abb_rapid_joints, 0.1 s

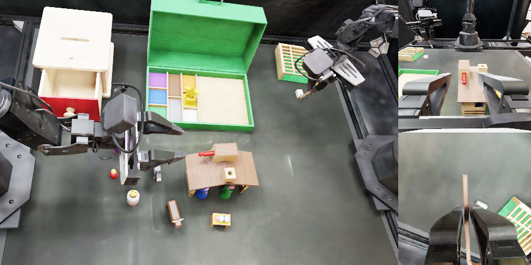R joints -48 -7 36 9 61 -83, 193 -260 89, -11 10 -99, 86 51 -5, 5. L joints 3 -9 70 3 -53 0, 11 95 158, 3 -99 -12, -100 -3 0, 40. Camera -260 191 700, 46 -21 -86, -10 -98 19
T_ROB_R: MoveAbsJ [-48.2,-7.4,36.1,9.1,60.7,-83.3], vmax, fine, tool0;
T_ROB_R: g_MoveTo 5.1;
T_ROB_L: MoveAbsJ [2.6,-8.9,69.6,2.7,-52.6,0.0], vmax, fine, tool0;
T_ROB_L: g_MoveTo 39.8;

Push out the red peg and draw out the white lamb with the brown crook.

T_ROB_R: MoveAbsJ [-49.5,-5.9,34.7,9.0,58.1,-73.9], vmax, fine, tool0;
T_ROB_R: g_MoveTo 0.0;
T_ROB_L: g_MoveTo 39.7;
